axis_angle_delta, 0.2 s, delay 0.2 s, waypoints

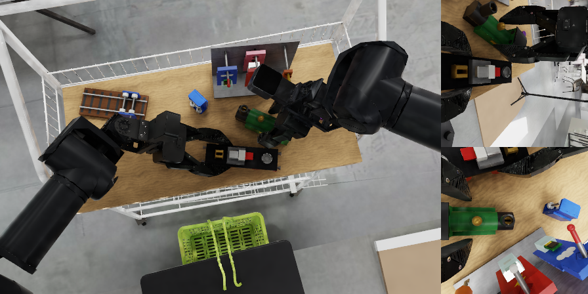R 441 -190 73, 21 29 -93, 79 -61 -2, 60. L 389 -89 80, -28 -82 -50, -95 32 1, 48. Camera 205 -27 979, 23 -6 -97, -24 -97 0

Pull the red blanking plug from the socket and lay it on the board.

right position: -1.2 -0.7 6.0; rotation: -0.26 -0.93 -0.25 0.6; gripper: 4.9
left position: 0.0 0.0 0.0; rotation: 0.87 -0.41 0.29 0.2; gripper: 0.5
